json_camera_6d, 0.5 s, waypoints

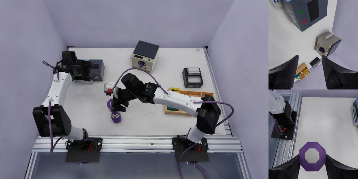R -107 78 822, -84 31 44, -6 -86 50, 58. L -241 -110 931, 20 -16 97, 16 -97 -19, 59. Camera 957, -1 -47 -88
{"right": {"position": [-0.107, 0.078, 0.822], "rotation": [-0.538, -0.398, -0.743, -0.057, -0.863, 0.503], "gripper": 0.058}, "left": {"position": [-0.241, -0.110, 0.931], "rotation": [-0.966, -0.192, 0.171, 0.159, -0.969, -0.191], "gripper": 0.059}}

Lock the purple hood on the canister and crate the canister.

{"right": {"position": [-0.109, 0.087, 0.835], "rotation": [-0.516, -0.438, -0.736, -0.099, -0.823, 0.559], "gripper": 0.017}, "left": {"position": [-0.242, -0.110, 0.931], "rotation": [-0.967, -0.190, 0.168, 0.157, -0.969, -0.191], "gripper": 0.059}}
